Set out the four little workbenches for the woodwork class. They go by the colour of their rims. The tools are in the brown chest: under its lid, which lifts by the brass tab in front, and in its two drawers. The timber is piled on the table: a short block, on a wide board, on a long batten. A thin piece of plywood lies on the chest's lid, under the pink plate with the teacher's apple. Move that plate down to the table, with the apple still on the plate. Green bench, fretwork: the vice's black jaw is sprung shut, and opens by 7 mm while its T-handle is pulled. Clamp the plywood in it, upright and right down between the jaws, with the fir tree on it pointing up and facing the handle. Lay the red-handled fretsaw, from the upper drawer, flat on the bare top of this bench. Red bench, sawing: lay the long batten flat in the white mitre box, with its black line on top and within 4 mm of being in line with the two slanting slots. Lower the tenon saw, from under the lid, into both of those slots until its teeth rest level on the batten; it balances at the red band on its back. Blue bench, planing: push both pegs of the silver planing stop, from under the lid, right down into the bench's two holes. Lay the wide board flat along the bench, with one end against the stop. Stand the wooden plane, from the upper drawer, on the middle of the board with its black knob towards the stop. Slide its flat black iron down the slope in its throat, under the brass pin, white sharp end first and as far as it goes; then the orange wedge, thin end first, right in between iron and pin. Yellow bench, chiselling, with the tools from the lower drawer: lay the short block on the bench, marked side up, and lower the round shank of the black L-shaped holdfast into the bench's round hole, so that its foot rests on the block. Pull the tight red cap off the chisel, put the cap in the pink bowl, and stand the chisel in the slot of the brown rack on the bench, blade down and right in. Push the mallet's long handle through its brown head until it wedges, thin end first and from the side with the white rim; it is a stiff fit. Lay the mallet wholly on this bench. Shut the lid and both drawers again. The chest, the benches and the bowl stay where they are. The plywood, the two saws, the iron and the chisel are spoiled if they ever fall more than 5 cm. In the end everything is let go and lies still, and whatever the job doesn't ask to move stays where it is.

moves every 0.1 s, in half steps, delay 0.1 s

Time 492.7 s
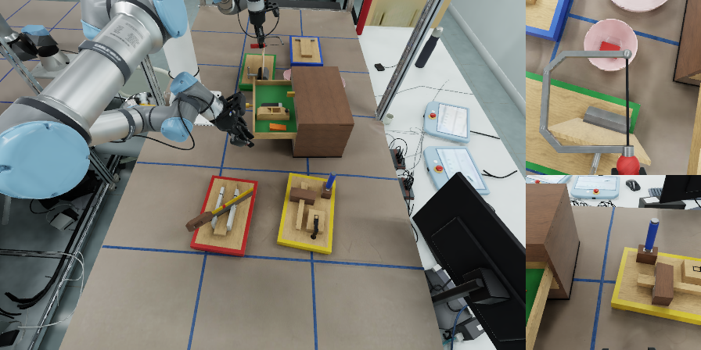C555 R487685416561579502502500400037 L492685581512599503523500403020

L461426704485474489490
L462432656488480493490
L471450602492486494490
L481468557496492496490
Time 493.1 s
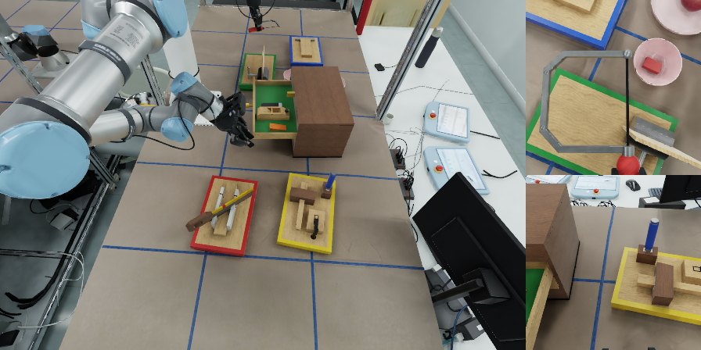C555 R487685416561579502502500400037 L488678606516599499534494406020

L489482529
L497490512
L500494504
L500498502
